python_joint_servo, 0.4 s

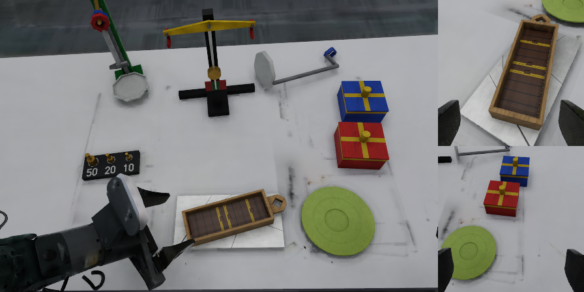R joints -2 1 -27 5 67 -4, 104 -283 212, 80 3 -59, 2 -100 -3, 97. L joints -26 79 -6 46 -39 -18, 178 102 82, 40 -68 -61, -87 -49 -3, 83. Camera 17 -2 569, 52 5 -85, -2 -100 -7
right.servo_j([-0.033, 0.017, -0.480, 0.084, 1.166, -0.076])
right.gripper.move(0.097)
left.servo_j([-0.458, 1.372, -0.096, 0.807, -0.677, -0.323])
left.gripper.move(0.083)

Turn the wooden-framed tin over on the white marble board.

left.servo_j([-0.371, 1.612, -0.177, 0.972, -0.869, -0.216])
left.gripper.move(0.082)
